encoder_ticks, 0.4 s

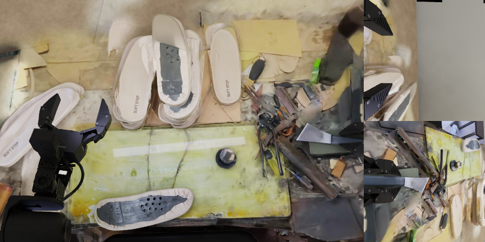R joints -19 -56 18 -40 -13 -34 89, 388 -464 52, 9 64 -76, 99 -14 1, 26. L joints 22 10 8 -134 11 32 -7, 481 230 199, 95 -14 -26, -14 -99 2, 108. Camera 151 -7 1094, 27 0 -96, -2 -100 0
1830,1416,2252,1596,1897,1661,3061,26,2303,2158,2134,521,2174,2406,1966,108

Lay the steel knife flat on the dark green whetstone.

1810,1422,2260,1622,1901,1645,3071,47,2303,2158,2134,521,2174,2406,1966,108
